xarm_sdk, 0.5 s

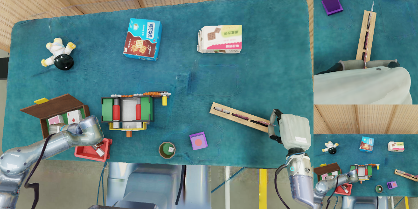R 353 -497 123, 19 49 -85, 98 -19 11, 0, tips -2 98 101, -19 116 134, -25 92 89, -46 87 89, -60 89 72. L 336 291 75, 54 3 -84, -10 99 -3, 70, tips 31 86 125, 47 151 135, 43 85 81, 56 87 66, 71 88 55. Camera 342 -253 906, 10 19 -98, 1 -98 -19
right.set_servo_cartesian([353.5, -497.0, 122.7, 172.5, -31.1, 83.0])
right.set_gripper_position(3)
right.move_thumb(-2.4, 98.4, 101.4)
right.move_index(-19.0, 115.8, 134.1)
right.move_middle(-25.0, 91.5, 89.2)
right.move_ring(-45.7, 87.1, 88.7)
right.move_little(-59.6, 88.8, 71.6)
left.set_servo_cartesian([336.5, 291.1, 74.8, -178.0, 32.8, -172.9])
left.set_gripper_position(582)
left.move_thumb(30.9, 86.3, 125.4)
left.move_index(46.9, 151.2, 134.9)
left.move_middle(43.3, 85.2, 81.3)
left.move_ring(55.8, 87.1, 66.1)
left.move_little(71.4, 87.6, 55.4)

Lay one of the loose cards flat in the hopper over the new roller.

right.set_servo_cartesian([353.4, -497.1, 122.8, 172.3, -31.1, 83.0])
right.set_gripper_position(0)
right.move_thumb(-2.6, 98.4, 101.9)
right.move_index(-19.0, 116.1, 134.3)
right.move_middle(-25.0, 91.5, 89.1)
left.set_servo_cartesian([336.3, 296.5, 62.0, -179.2, 32.8, -173.6])
left.set_gripper_position(639)
left.move_thumb(30.8, 86.5, 125.2)
left.move_index(47.0, 150.4, 134.9)
